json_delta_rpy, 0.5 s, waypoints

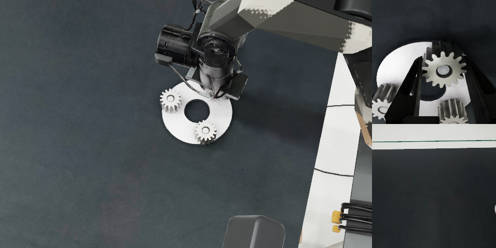R 303 -37 25, -2 -15 -99, -99 17 -1, 41. Camera 258 347 808, 10 -36 -93, -96 -27 0

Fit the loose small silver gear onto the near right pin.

{"arm": {"position": {"x": 0.0, "y": 0.0, "z": -2.2}, "rotation": {"roll": 0.0, "pitch": 0.1, "yaw": 0.0}, "grip": 0.00}}
